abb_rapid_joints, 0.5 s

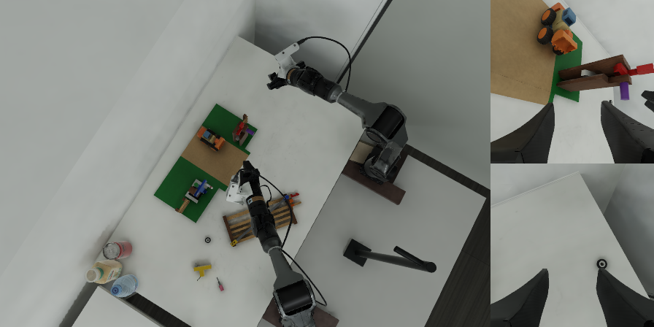R joints -7 104 -78 -11 35 24, 462 -383 143, 52 -20 -83, -42 -91 -4, 44. L joints -40 109 -61 18 -15 -85, 393 -45 117, 63 -60 -49, 6 -59 80, 43. Camera 291 131 1440, 8 -14 -99, -86 -50 0
T_ROB_R: MoveAbsJ [-7.5,104.4,-78.3,-10.7,35.0,24.0], vmax, fine, tool0;
T_ROB_R: g_MoveTo 43.9;
T_ROB_L: MoveAbsJ [-39.9,108.7,-61.1,18.0,-15.1,-85.2], vmax, fine, tool0;
T_ROB_L: g_MoveTo 43.0;

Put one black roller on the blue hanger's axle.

T_ROB_R: MoveAbsJ [-13.5,111.2,-74.7,-13.5,29.0,25.0], vmax, fine, tool0;
T_ROB_L: MoveAbsJ [-35.3,105.5,-58.6,22.0,-0.1,-80.3], vmax, fine, tool0;
T_ROB_L: g_MoveTo 43.9;
